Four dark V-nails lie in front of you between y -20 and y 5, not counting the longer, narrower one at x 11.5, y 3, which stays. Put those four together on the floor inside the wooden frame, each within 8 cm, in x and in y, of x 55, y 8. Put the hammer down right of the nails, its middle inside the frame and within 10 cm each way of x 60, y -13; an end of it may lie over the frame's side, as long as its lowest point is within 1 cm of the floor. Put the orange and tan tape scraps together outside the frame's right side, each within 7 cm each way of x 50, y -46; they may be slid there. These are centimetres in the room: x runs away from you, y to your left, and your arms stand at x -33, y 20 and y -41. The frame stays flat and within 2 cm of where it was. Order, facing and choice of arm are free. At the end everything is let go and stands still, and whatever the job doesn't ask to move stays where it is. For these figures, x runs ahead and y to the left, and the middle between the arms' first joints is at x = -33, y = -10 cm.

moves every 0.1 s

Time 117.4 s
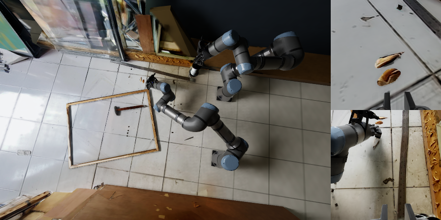C578 R554734392456589508516499599022 L457830391443570543560500580019

L500496501
L500497501
hold
hold
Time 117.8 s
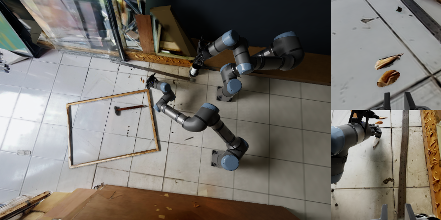C578 R554734392456589508516499599022 L457829392442569543560500580019

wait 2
L503492496
L512469484
L525442468
L540421452
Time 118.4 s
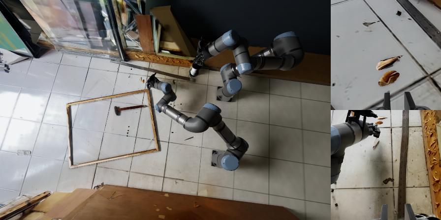C578 R554734392456589508516499599022 L459825390442569543560500580019

L548414443
L546426447
L535449460
L522470474
